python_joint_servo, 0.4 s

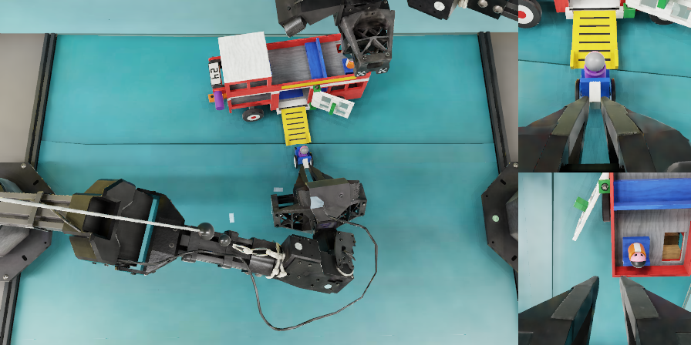R joints -34 11 -2 0 81 -44, 232 -126 193, 0 0 -100, 99 15 0, 14. L joints -10 63 -39 61 95 -118, 88 -68 41, 91 13 -41, 13 -99 -1, 7. Camera -149 8 809, 29 1 -96, 0 -100 -1
right.servo_j([-0.590, 0.192, -0.033, 0.007, 1.417, -0.761])
right.gripper.move(0.014)
left.servo_j([-0.169, 1.101, -0.688, 1.065, 1.655, -2.060])
left.gripper.move(0.007)

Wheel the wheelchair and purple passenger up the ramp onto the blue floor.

left.servo_j([-0.150, 1.170, -0.692, 1.215, 1.698, -2.119])
left.gripper.move(0.000)
